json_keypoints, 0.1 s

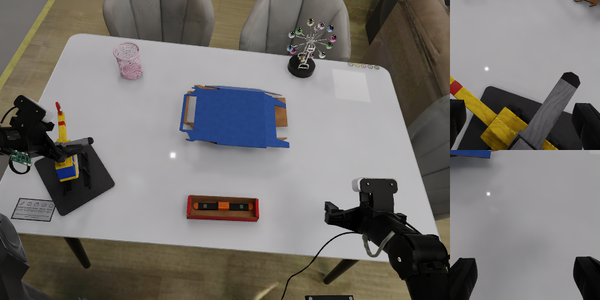R 248 -278 196, 62 3 -78, 5 -100 0, 74. L 399 404 156, 57 -36 -74, -55 -83 -2, 85. Camera 6 47 814, 51 -6 -86, 3 -100 9
{"right": {"points": [173.4, -281.7, 289.5, 245.6, -230.9, 195.5, 250.3, -325.2, 195.6]}, "left": {"points": [330.7, 447.1, 244.7, 369.8, 360.6, 154.4, 428.0, 448.3, 156.9]}}

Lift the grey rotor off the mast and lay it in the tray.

{"right": {"points": [173.3, -281.8, 289.6, 245.5, -230.9, 195.6, 250.2, -325.4, 195.7]}, "left": {"points": [333.5, 445.2, 239.4, 371.7, 355.9, 151.2, 430.8, 443.8, 151.5]}}
